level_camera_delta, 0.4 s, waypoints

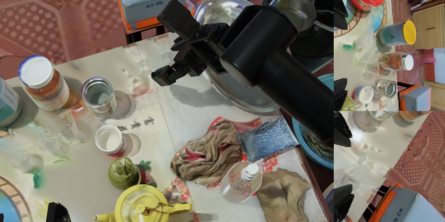R -6 890 447, -50 81 30, 53 1 85, 67. L -255 770 93, -18 61 77, 98 2 22, 82. Camera 977, 0 94 34, 100 0 0

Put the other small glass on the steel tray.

R538501517500466499501
